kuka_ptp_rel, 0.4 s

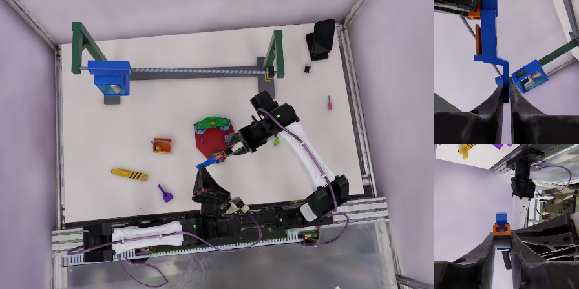R joints 24 98 92 -79 -43 90, 232 -45 250, -24 65 -72, -91 -41 -8, 18. L joints -89 79 58 -32 -72 68, 176 40 268, 95 -17 -26, -13 53 -84, 6. Camera 40 21 1391, 19 -3 -98, -10 -99 1

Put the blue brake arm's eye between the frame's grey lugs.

R: PTP_REL {A1 0.17, A2 0.02, A3 0.19, A4 0.07, A5 -0.01, A6 0.26}
R: GRIP(0.0)
L: PTP_REL {A1 0.00, A2 0.02, A3 0.00, A4 0.43, A5 0.00, A6 -0.09}
L: GRIP(0.0)
